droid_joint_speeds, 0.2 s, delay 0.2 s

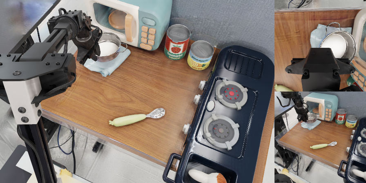R joints 27 28 3 -5 49 -60, 364 172 64, 22 1 -98, 98 -2 22, 7. Camera 17 -136 615, 46 23 -86, 45 -89 0

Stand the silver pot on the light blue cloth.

[0.00, 0.06, 0.01, 0.00, -0.07, 0.00, 1.00]
